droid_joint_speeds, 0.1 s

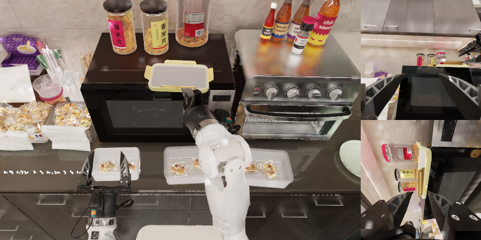R joints -58 -100 74 -119 93 0 -71, 550 -2 335, 92 36 -16, -16 -1 -99, 34. L joints 123 -84 -90 -133 -5 -19 5, 398 214 241, 88 2 47, 1 -100 3, 76. Camera 0 3 854, 66 1 -75, 2 -100 1

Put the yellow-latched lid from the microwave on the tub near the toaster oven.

[0.11, 0.14, -0.17, 0.08, 0.04, -0.36, 0.01, 0.57, 0.00, 0.00, 0.00, 0.00, 0.00, 0.00, 0.00, 0.00]
